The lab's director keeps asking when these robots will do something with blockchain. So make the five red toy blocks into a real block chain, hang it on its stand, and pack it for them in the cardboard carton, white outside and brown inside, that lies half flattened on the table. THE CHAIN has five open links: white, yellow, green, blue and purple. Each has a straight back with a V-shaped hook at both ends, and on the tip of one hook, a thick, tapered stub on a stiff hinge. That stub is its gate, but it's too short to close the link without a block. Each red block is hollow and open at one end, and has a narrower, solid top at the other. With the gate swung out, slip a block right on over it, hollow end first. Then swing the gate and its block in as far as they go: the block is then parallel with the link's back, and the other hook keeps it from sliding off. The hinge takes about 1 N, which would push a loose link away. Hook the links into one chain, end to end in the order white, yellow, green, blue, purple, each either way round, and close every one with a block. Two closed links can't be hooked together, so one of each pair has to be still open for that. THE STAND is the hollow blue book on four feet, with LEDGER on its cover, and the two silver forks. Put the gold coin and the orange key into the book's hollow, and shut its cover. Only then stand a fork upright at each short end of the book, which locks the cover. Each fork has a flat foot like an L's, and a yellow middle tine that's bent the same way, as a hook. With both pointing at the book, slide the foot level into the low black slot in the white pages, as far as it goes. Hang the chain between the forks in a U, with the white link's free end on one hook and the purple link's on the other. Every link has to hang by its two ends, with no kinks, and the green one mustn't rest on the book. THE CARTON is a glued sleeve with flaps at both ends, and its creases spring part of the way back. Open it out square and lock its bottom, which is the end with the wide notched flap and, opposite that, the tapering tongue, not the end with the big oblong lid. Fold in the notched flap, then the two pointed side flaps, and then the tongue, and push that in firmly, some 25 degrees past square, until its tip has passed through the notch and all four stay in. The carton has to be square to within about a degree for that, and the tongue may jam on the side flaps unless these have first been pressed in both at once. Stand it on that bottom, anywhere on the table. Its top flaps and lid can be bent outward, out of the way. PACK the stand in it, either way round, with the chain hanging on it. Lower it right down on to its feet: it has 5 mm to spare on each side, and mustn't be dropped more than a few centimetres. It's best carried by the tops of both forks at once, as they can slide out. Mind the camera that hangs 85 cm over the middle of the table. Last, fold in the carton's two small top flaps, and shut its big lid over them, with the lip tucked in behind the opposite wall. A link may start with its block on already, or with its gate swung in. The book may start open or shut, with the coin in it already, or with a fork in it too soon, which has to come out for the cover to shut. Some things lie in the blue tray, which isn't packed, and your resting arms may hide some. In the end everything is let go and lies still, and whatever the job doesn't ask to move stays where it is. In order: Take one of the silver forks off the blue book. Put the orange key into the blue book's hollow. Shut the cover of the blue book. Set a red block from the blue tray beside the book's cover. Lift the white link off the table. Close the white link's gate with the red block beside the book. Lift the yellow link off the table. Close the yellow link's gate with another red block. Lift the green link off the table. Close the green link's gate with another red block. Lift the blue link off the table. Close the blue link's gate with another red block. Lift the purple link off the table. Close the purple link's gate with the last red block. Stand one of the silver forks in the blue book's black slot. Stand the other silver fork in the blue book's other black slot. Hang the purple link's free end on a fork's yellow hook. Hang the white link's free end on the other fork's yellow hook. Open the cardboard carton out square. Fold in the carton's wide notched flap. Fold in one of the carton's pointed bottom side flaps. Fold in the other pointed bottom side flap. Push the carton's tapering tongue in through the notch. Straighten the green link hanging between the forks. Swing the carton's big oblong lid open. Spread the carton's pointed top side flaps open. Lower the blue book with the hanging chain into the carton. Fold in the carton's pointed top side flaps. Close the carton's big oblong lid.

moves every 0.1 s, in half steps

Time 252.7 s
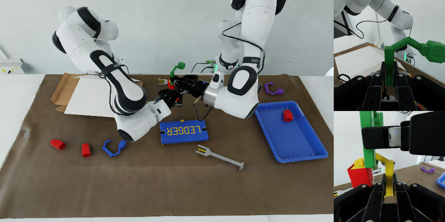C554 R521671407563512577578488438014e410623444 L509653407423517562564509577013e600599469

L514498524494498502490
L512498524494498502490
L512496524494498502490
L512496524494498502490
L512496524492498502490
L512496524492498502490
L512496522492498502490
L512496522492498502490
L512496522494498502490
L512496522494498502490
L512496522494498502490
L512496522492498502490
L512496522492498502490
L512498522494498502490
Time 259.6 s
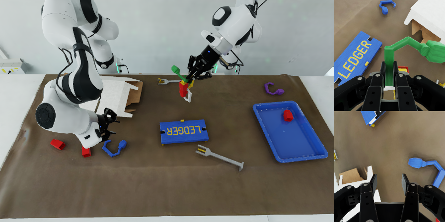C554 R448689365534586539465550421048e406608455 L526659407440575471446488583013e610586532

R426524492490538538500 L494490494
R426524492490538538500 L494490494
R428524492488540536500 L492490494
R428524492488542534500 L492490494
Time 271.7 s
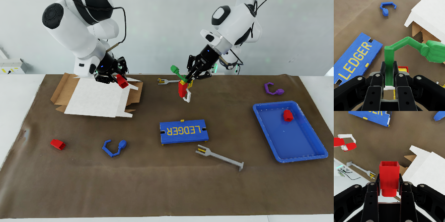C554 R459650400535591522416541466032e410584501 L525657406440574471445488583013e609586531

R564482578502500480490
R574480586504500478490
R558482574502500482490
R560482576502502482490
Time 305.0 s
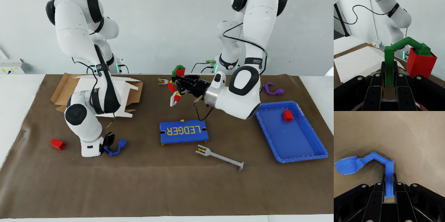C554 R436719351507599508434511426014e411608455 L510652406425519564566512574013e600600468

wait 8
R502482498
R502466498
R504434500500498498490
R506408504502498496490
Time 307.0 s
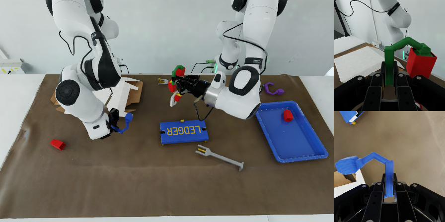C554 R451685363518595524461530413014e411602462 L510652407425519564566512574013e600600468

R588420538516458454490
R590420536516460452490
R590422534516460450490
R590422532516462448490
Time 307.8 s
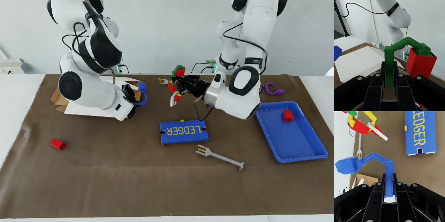C554 R476662378538580547511547412014e412605459 L510652407425519564566512574013e600600468

R586414532510468442490
R584412534510468440490
R582410534510468440490
R582410532508470438490
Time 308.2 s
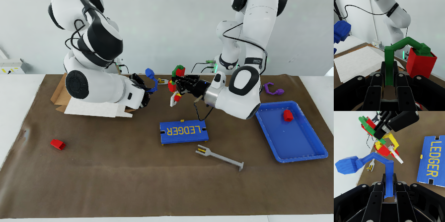C554 R489650386547568556535544418014e412607457 L510652407425519564566512574013e600600468

R580410532508472438490
R578408532506474436490
R576406534506476436490
R574404534506476434490
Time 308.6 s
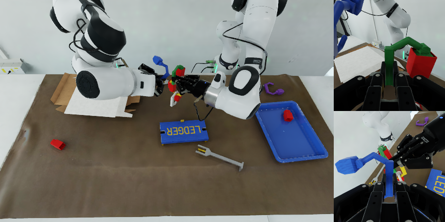C554 R502639393554554564556534424014e413608455 L510652407425519564566512574013e600600468

R574408532506478434490
R574412530506478434490
R578434522506482432490
R582454512504486432490
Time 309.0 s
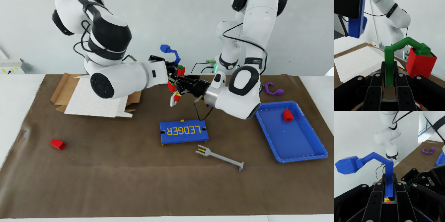C554 R513629400559539571571517432014e415609454 L510652407425519564566512574013e600600468

R562472498506492446490
R558490494506494454490
R554496492506496458490
R552498492506498460490
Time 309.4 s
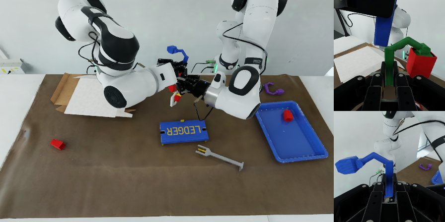C554 R522630402561529574576504435014e416613452 L510652407425519564566512574013e600600468

R548496492506498462490
R540494490506500466490
R532490488506500470490
R526488488506502472490
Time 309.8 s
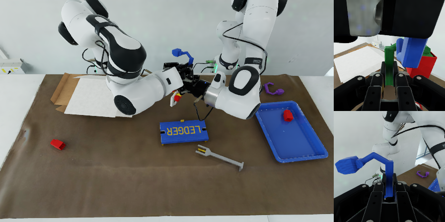C554 R527632403562523575578497437014e418616450 L510652407425519564566512574013e600600468

R524486486506502474490
R524486486506502474490
R524488486506502476490
R522486486506502476490
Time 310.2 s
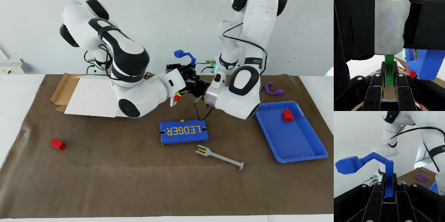C554 R530634403562520576578493438014e419617449 L510652407425519564566512574013e600600468

R516484484506502478490
R512480482506504480490
R508478480508504482490
R506476480508504484490
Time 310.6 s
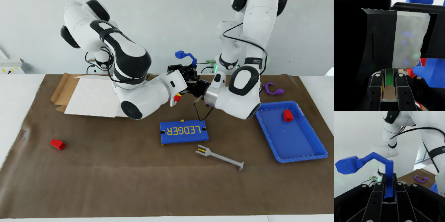C554 R531634404562519576578491438014e419618448 L510652407425519564566512574013e600600468

R506476482506504484490
R506476482506504484490
R506476482506504484490
R504476480506504484490
R504478480506504484490
R502482482506504486490
R500482484506504488490
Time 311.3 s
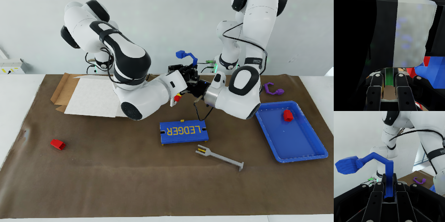C554 R532634403563517576578490438014e419618448 L510652407425519564566512574013e600600468

R500482484506502488490
R500482486506502490490
R500484484504502490490
R498484484504502490490
R498484484504502490490
R498484484504502490490
R498484484504502490490
R498484484504502490490
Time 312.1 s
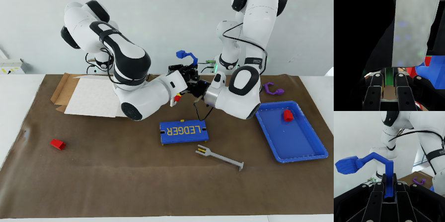C554 R532633403563516576577490438014e419619448 L510652407425519564566512574013e600600468

R498486486504502490490
R498490490504502492490
R498494494
R500496498
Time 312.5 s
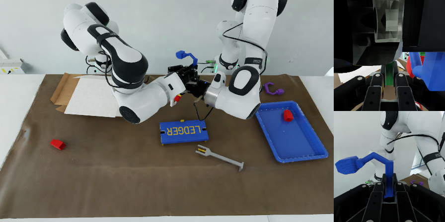C554 R531632401564512576577488437014e419620447 L510652407425519564566512574013e600600468

R502496500
R502496502
R502496502
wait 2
R496502504502500502490
R490506508
R484512514504498504490
R480518518
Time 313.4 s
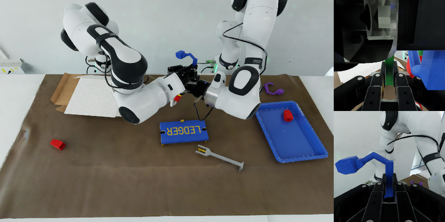C554 R531632401564512576576488437014e418620447 L510652407425519564566512574013e600600468

R476522524
R472524528
R470522532
R468518534
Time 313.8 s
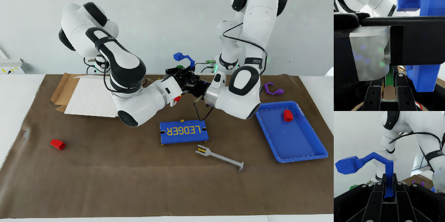C554 R529635402564510576577489437014e416620447 L510652407425519564566512574013e600600468

R468514538
R466510538
R466508540498498506490
R466506540498498506490
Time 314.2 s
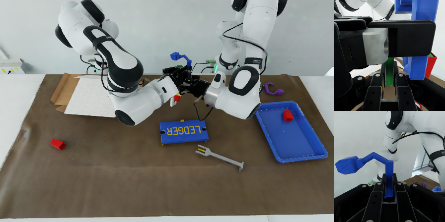C554 R526636404564510577577489437014e414617448 L510652407425519564566512574013e600600468

R468504540498500506490
R470504538
R474504534498500506490
R476502532498500506490
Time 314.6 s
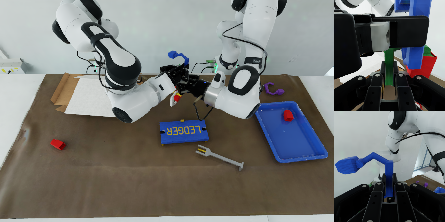C554 R524635406563510577577488438014e412614450 L510652407426519564566512574013e600600468

R476498532
R476496530
R474494530
R478494526
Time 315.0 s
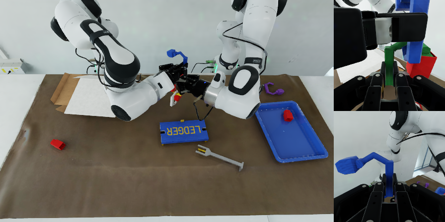C554 R523635408563510577577488438014e411612452 L510652407425519564566512574013e600600468

R480496524
R484498520
R484498520
R484498518
R484500518
R484500518
R486500518
R486500518
R486500518
R486500518
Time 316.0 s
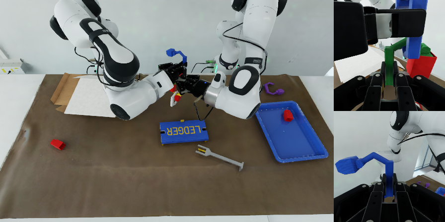C554 R522635408563510577577489438014e411611452 L510652407425519564566512574013e600600468

R486500518
R486500516
R490502514
R494502508
